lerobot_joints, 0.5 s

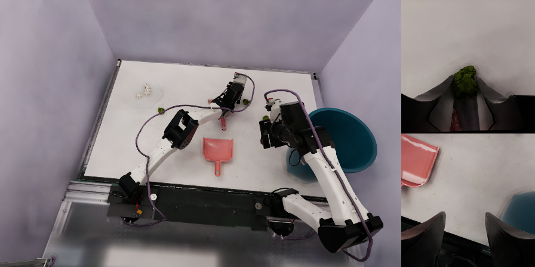R joints 21 60 65 -61 0 0, 220 -220 209, 53 21 -82, 36 -93 0, 51. L joints -42 161 133 5 -23 -10, 578 -118 19, 90 -26 -36, -27 -96 0, 25. Camera -161 19 947, 46 3 -89, 8 -100 1
{"right_j1.pos": 20.9, "right_j2.pos": 59.6, "right_j3.pos": 64.7, "right_j4.pos": -60.5, "right_j5.pos": -0.5, "right_j6.pos": -0.3, "right_grip.pos": 60, "left_j1.pos": -42.2, "left_j2.pos": 160.9, "left_j3.pos": 133.1, "left_j4.pos": 4.7, "left_j5.pos": -23.4, "left_j6.pos": -10.1, "left_grip.pos": 30}

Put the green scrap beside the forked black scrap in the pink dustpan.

{"right_j1.pos": 20.9, "right_j2.pos": 59.6, "right_j3.pos": 64.7, "right_j4.pos": -60.5, "right_j5.pos": -0.5, "right_j6.pos": -0.3, "right_grip.pos": 61, "left_j1.pos": -42.7, "left_j2.pos": 153.6, "left_j3.pos": 132.3, "left_j4.pos": -6.8, "left_j5.pos": -24.4, "left_j6.pos": -12.8, "left_grip.pos": 27}
